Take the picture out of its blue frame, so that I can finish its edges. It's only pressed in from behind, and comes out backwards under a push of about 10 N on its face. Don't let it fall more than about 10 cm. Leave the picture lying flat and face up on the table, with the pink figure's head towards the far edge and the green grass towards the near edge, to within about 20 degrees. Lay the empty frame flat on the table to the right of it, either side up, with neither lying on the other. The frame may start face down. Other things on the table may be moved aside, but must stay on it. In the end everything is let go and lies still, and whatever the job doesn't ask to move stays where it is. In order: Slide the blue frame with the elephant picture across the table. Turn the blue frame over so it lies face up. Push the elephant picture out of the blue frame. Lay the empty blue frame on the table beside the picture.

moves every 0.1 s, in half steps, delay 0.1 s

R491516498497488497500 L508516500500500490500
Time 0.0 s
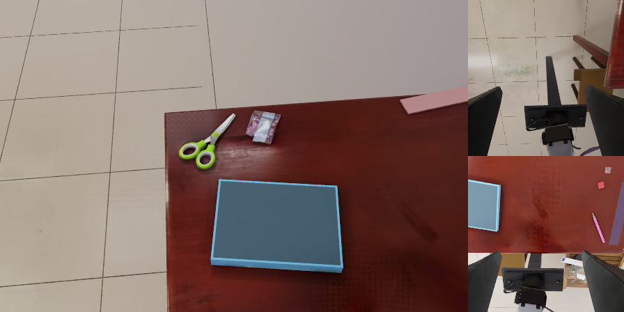C552 R572589347495588546599501510087 L422590333497589545600499508087

R483532498494478493500 L516534498500498480500
R464564496489452486500 L534570498500496455500
R449582493487430480500 L550590495502494434500
R440604487484410475500 L570608493502492416500
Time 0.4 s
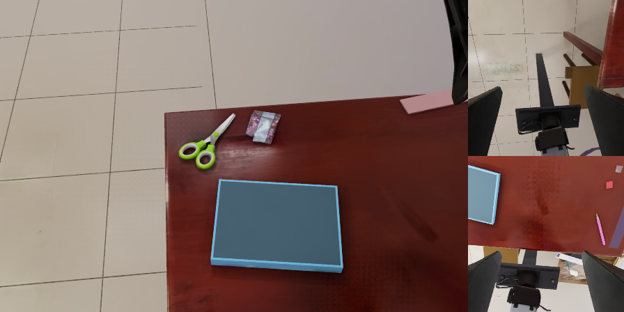C552 R568598346491592538597499524087 L423600333507590542599488510087

R437612485483398471500 L584614498503492403500
R437616485481394469500 L592614498506492396500
R438618489481392469500 L596610497505492392500
R441624495481392469500 L596604497505492392500
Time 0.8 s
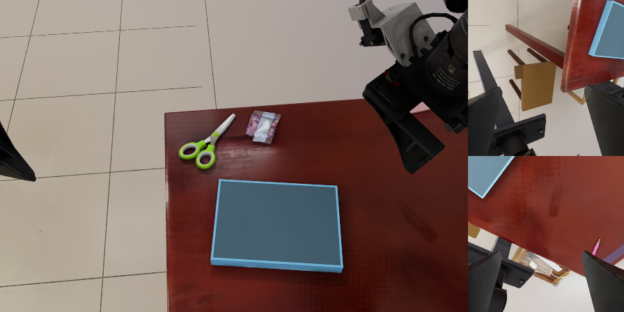C552 R556618343488597519571495570087 L432624332543580542583447517087

R443630494477392470500 L592602500505492392500
R454620496482408473500 L585594495503496403500
R463612500485422479500 L578582491504498415500
R480592502493448485500 L565566490507502437500
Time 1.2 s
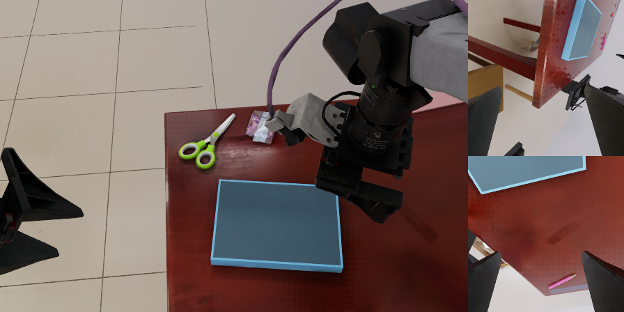C552 R546641341496600500525501597087 L444648332573552544549415519087

R490580502496466491500 L559554487508506451500
R498554502499482496500 L545534490507508466500
R498538500500490498500 L537522490504508472500
R498520502502494498500 L523504495506504482500
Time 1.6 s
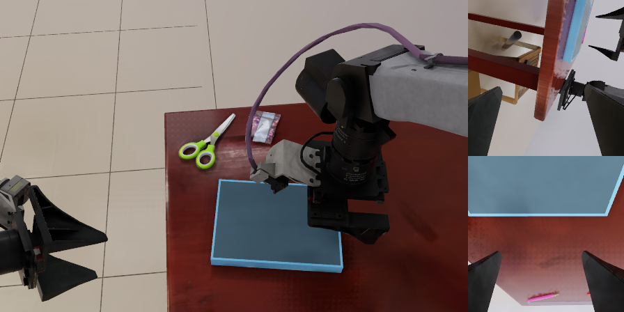C552 R545653341501600497509503600087 L451660330582536544531407517087

R497510503 L516494498505502487500
R497504503 L512488499504502489500
R497502503 L510488500502502491500
R497502503 L508490498502502491500
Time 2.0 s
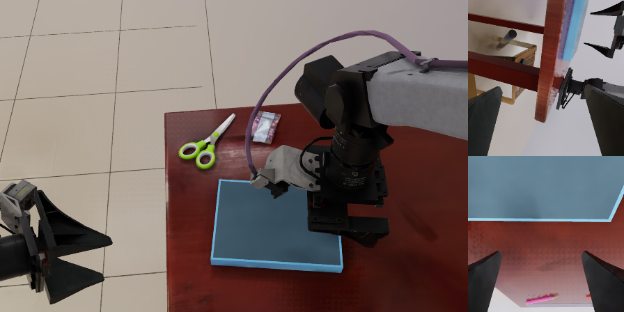C552 R545655341501600497508503600087 L453661330584533544529405515087

R497504503 L508490498502502491500
R495504503 L506490501503502493500
R495502503 L506492501505502493500
R495502503 L506492501505502493500
R495502503 L506492501505502493500
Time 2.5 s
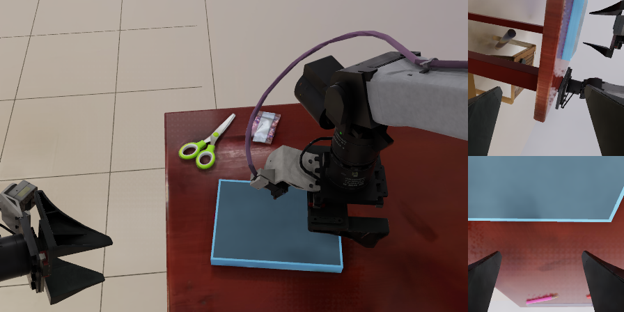C552 R545655341501600497508503600087 L453661330584532543528405516087

R497502503 L506492501505502493500
R497502503 L506492501505502493500
R497502503 L506492501505502493500
R497502503 L504492501503502495500
R497502503 L503494503
L501496504
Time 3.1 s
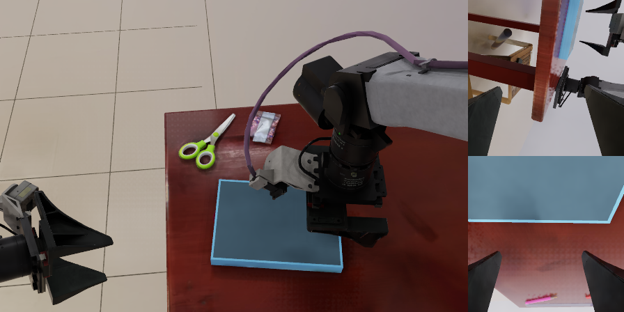C552 R544655341501600497507502600087 L453660329585530543526405515087

L499498504
L499498504
L499498504
L499498504
L499498504
L499498504
L499498504
L499498504
L499498504
R500506500 L497498503
R500512502 L498498502
R502514498 L497498505
